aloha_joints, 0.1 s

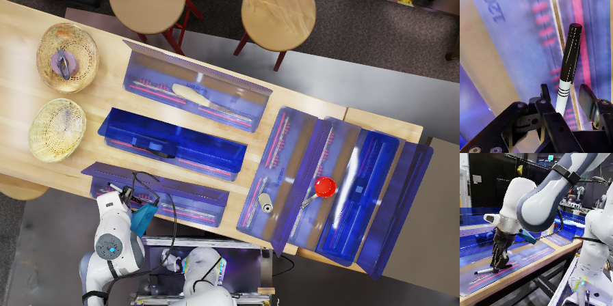R joints 24 -12 19 -161 27 164 -42, 324 277 18, 13 22 -97, -85 52 0, 37. Camera 650 -110 1101, -16 0 -99, 0 -100 0
[0.421, -0.203, 0.338, -2.818, 0.479, 2.862, -0.727, 0.43]

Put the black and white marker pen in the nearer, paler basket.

[0.421, -0.203, 0.338, -2.818, 0.479, 2.862, -0.727, 0.00]
